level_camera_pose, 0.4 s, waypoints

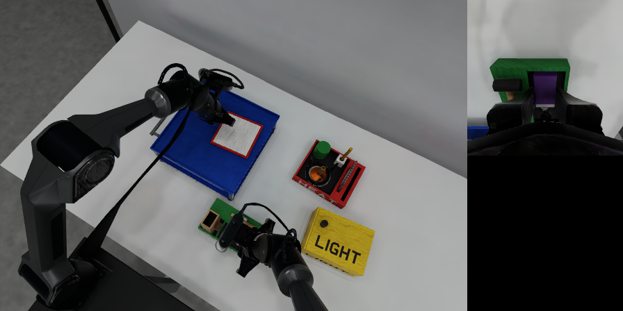R 40 796 92, -20 97 16, -53 3 -85, 27. L -48 711 421, 18 94 29, -86 1 50, 0. Camera 835, 0 92 39, 100 0 0
R510699273480597516447503415027 L488678355518594529414501550000

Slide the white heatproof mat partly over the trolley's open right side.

R510699273479596516447502415000 L488679356518594529413501550000
